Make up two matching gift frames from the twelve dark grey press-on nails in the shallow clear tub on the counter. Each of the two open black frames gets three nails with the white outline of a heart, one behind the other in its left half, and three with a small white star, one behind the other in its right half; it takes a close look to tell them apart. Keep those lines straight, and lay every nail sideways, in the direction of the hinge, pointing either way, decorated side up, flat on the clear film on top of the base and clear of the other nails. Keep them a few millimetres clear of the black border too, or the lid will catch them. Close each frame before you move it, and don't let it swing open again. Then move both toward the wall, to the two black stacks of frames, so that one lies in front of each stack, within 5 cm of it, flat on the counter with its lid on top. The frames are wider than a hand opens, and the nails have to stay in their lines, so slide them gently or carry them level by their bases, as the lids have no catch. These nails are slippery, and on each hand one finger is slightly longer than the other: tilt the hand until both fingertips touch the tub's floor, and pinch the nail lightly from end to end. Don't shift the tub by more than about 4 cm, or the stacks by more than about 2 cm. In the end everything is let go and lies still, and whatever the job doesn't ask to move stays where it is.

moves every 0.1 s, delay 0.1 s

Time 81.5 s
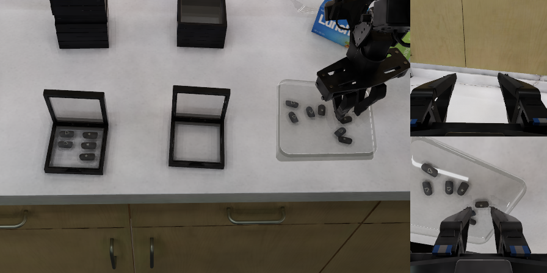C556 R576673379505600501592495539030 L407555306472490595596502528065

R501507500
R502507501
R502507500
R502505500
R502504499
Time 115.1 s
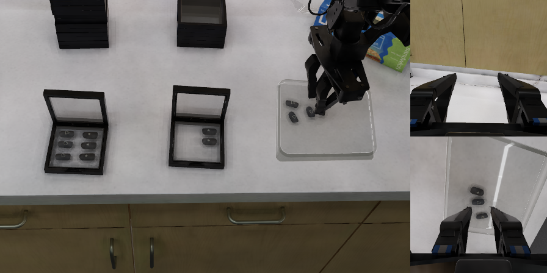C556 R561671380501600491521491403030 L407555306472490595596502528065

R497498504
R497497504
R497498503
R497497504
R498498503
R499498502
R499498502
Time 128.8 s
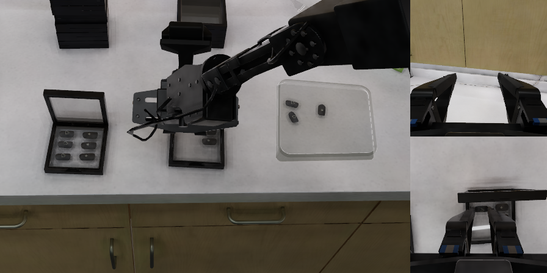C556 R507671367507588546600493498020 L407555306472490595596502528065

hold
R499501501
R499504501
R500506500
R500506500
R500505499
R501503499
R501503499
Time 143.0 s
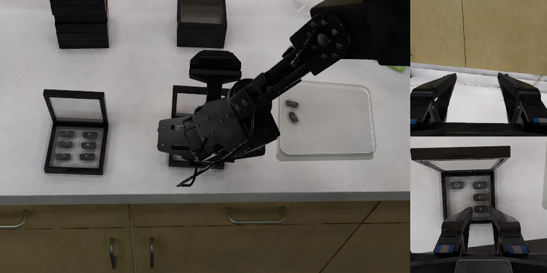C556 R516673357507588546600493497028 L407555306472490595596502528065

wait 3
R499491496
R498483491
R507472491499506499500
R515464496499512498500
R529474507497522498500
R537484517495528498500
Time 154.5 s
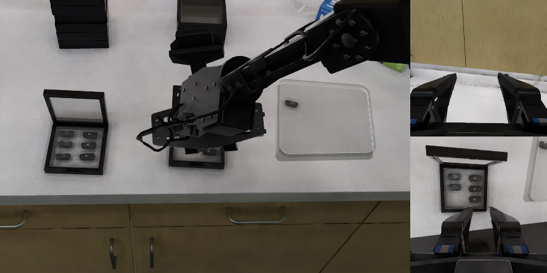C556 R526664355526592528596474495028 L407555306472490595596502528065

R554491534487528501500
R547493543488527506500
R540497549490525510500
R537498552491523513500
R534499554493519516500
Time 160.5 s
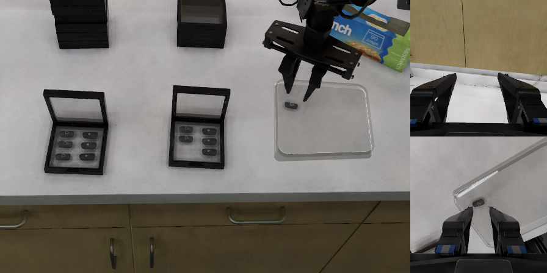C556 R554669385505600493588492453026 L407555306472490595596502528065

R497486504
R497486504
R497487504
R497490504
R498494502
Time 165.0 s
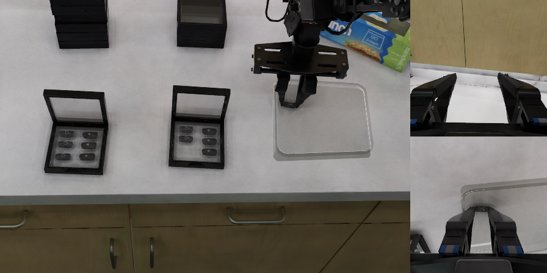C556 R552676385507600499600493495020 L407555306472490595596502528065

R504503497
R504503497499501500506
R504503497
R504503497
R504503497
R504503497
R504503497
R504503497
R504503497
R504503497
R504503497
R504503497
R503492498
R502482499
R499467496500501498500
R494452496
R480458483506499492500
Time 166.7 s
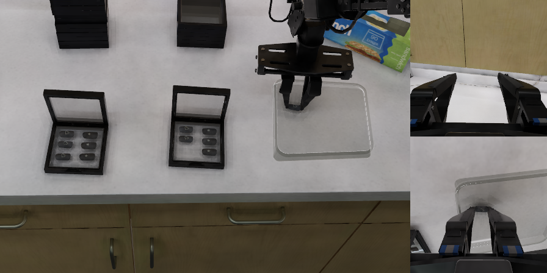C556 R554671382509600496599491493020 L407555306472490595596502528065

R467472467508497487500
R456483456510492486500
R454487453512489487500
R457489455515488491500
R457490456516486493500
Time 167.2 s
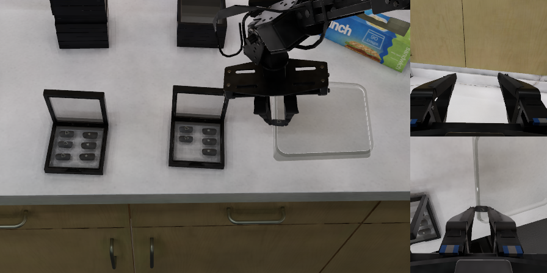C556 R541666364529595510596472494020 L407555306472490595596502528065

R449491464517485499500
R443493471518485504500
R438495484517487510500
R436496494516488513500
R447500501512491512500
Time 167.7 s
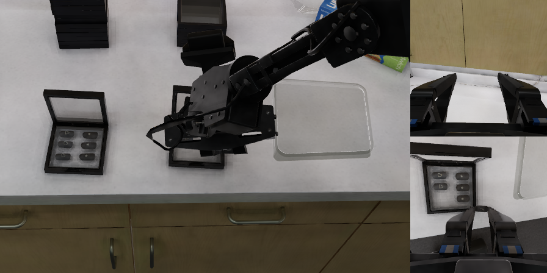C556 R515666354516590541598481503020 L407555306472490595596502528065

R459506504509493510500
R476511505505495506500
R485511507502497503500
R491508506
R494506505
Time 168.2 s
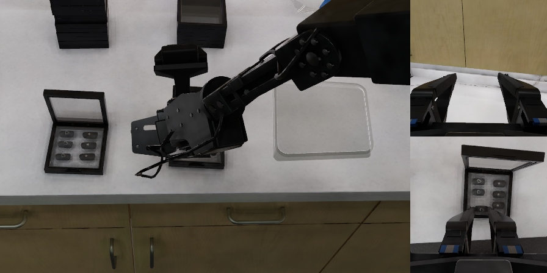C556 R507670356507588546599488507020 L407555306472490595596502528065

R497503503
R497500502
R497498502
R498498502
R498498502
R498498502
R498498501
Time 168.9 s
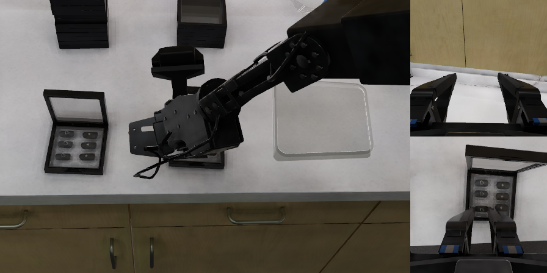C556 R507671357507588546599488507020 L407555306472490595596502528065

R498499501
hold
hold
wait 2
R500503499
R501505500
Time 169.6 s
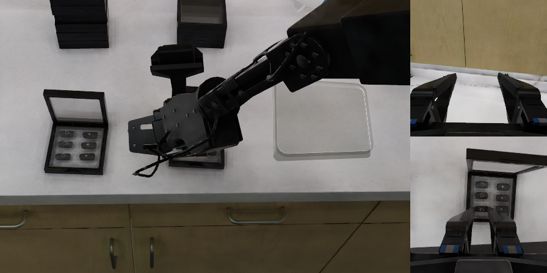C556 R507671357507588547599488507020 L407555306472490595596502528065

R501506500
R499505500
R498503500
hold
hold
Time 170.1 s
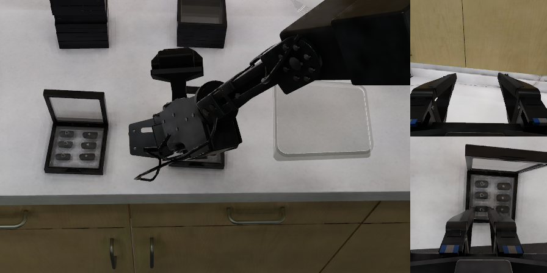C556 R507672357507588547599488507020 L407555306472490595596502528065

hold
R500500500500500500514
R499500500501500500507
hold
hold
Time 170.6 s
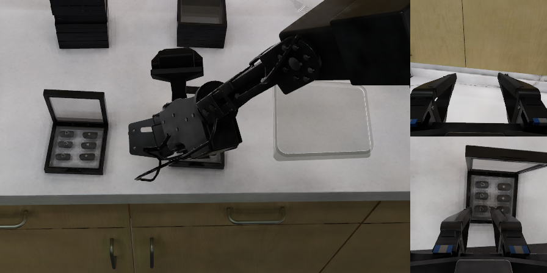C556 R507672357507588547599488506028 L407555306472490595596502528065

hold
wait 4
R501490498
R501480496499501501500
R504463498498511503500
R505450501498521506500
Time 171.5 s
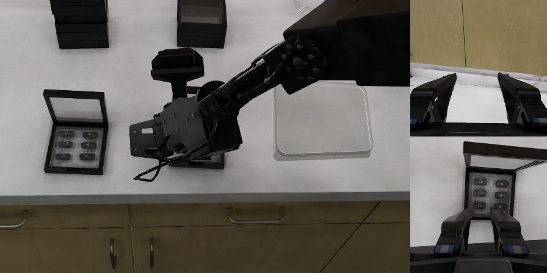C556 R508666356510589545599489500028 L407555306472490595596502528065

R508449504496528509538
R508452506494530511538
R509460514492531513524
R506465519491531515506
R504474526490530516500
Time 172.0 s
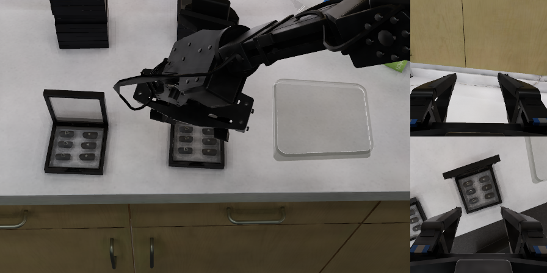C556 R511652357512596527591500458064 L407555306472490595596502528065

R501480532489529517500
R500488536489526517500
R501497536488524517500
R500503528492517513500
R501506520495511509500
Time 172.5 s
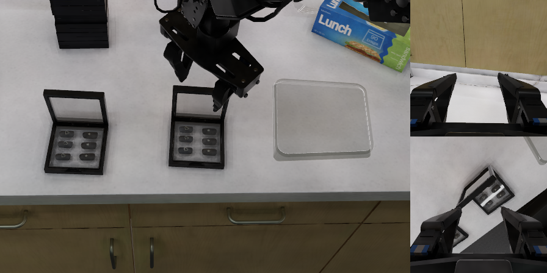C556 R511649368498600509571508430064 L407555306472490595596502528065

R499502512498505505500
R498499507500501503500
R500497506
R501497507
R502497507
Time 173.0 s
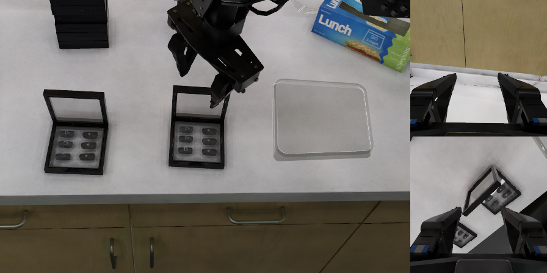C556 R510651369495600507568508427064 L407555306472490595596502528065

R501497506
R502497506
R501498504
R501499502
hold
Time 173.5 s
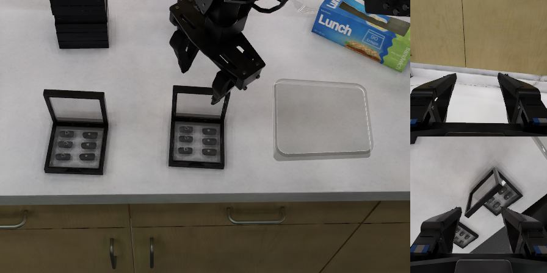C556 R510650371494600508568510427064 L407555306472490595596502528065

hold
hold
R501509502
R500518503
R501524500501501500500
R501524495502501501500
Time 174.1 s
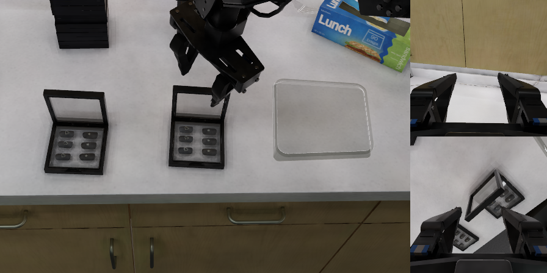C556 R510654372493599509568511427064 L407555306472490595596502528065

R502519487506501503500
R502515480508501505500
R499508479514500508500
R496499483518500511500
R494497484520499512500
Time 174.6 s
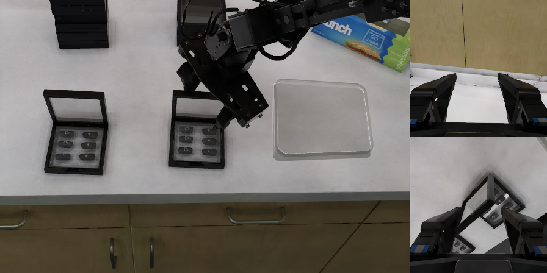C556 R512662367485596525565528429064 L407555306472490595596502528065

R496498485520499512500
R497500484520499511500
R496501484520499512500
R496501484520499512500
R497505483519498512500
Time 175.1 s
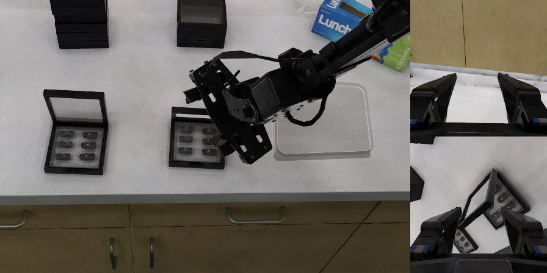C556 R511661363470579554556560443064 L407555306472490595596502528065

R499511479517498510500
R500513478516498510500
R500511474509499506500
R500509472503499502500
R501510472502497493500
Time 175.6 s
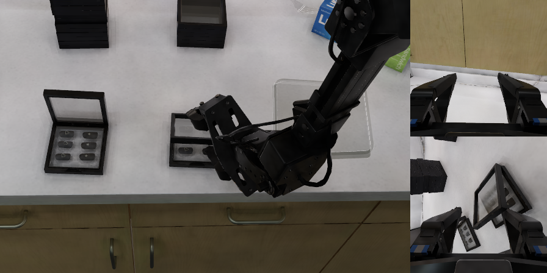C556 R511664358460560569548578459064 L407555306472490595596502528065

R502512474503494487500
R502512478504493482492
R503511482504492480492
R504512483503492479495
R504511484503492478500
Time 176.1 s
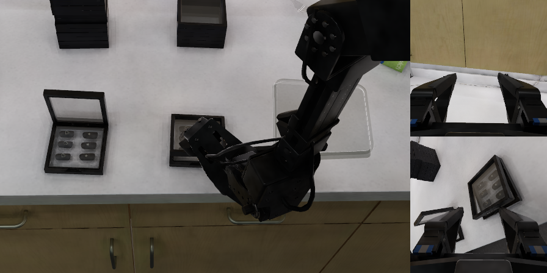C556 R511667352470564571572564473058 L407555306472490595596502528065

R503510485502492479500
R501508486502492479500
R501507489502492480500
R500507490502492480500
R500506492502492480500
